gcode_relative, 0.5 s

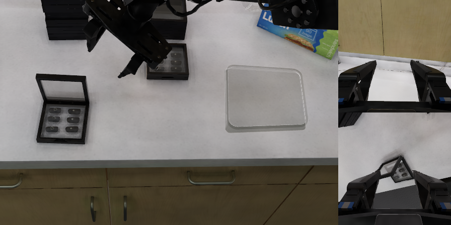R 487 -45 135, 20 30 -93, -64 -68 -36, 64. L 292 313 488, 99 7 10, 7 -100 -2, 65. Camera 1 0 701, 53 -19 -83, -21 -97 9

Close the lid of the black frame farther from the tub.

T1 G91 G1 X4.4 Y65.0 Z-5.5 A-11.0 B5.6 C-11.6 S65.2
